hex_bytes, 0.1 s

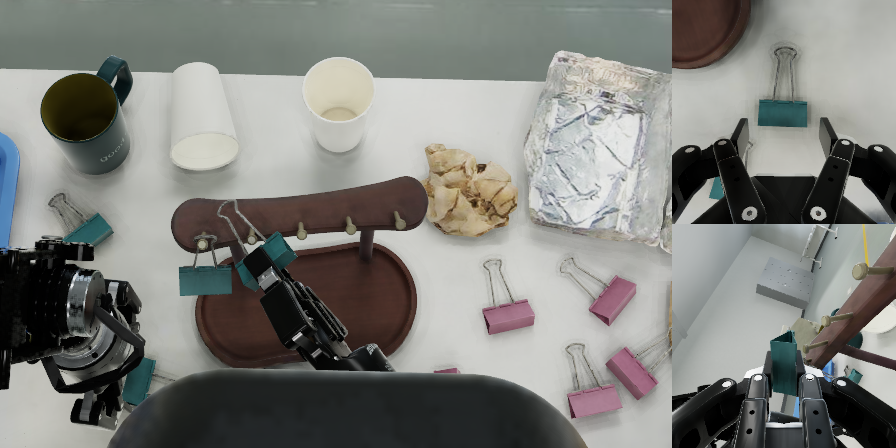R -64 927 307, -59 -3 81, 25 94 22, 21. L -213 1109 250, 11 99 -2, -14 -1 -99, 67. Camera 1149, 0 94 35, 100 0 0

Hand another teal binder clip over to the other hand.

800800800800800800FFF8008008008167FD8053B5
